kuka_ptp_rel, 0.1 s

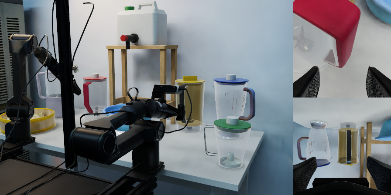R joints -1 1 2 -3 17 2, 181 -293 162, 96 0 -27, 0 100 -1, 99. L joints 24 94 -64 -49 62 100, 366 300 169, 43 -49 -75, -78 -63 -4, 44. Camera -817 -725 421, 87 46 -18, 47 -88 -1

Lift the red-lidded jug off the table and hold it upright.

L: PTP_REL {A1 0.09, A2 0.84, A3 -0.59, A4 -0.45, A5 0.55, A6 0.58}
L: GRIP(44.2)
